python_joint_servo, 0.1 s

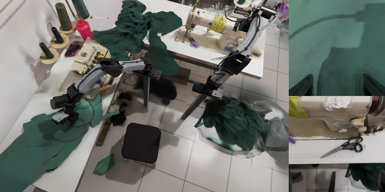R joints -13 77 99 -84 -7 -11, 275 -272 319, 49 1 -87, 0 -100 -1, 98. L joints 145 146 127 -30 -19 -19, -560 554 71, -69 9 -71, 14 99 -1, 58. Camera -601 31 1060, 36 13 -93, 34 -94 0
right.servo_j([-0.228, 1.341, 1.736, -1.467, -0.122, -0.196])
right.gripper.move(0.098)
left.servo_j([2.526, 2.555, 2.220, -0.520, -0.328, -0.337])
left.gripper.move(0.058)

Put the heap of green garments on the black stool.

left.servo_j([2.530, 2.575, 2.210, -0.502, -0.298, -0.310])
left.gripper.move(0.057)
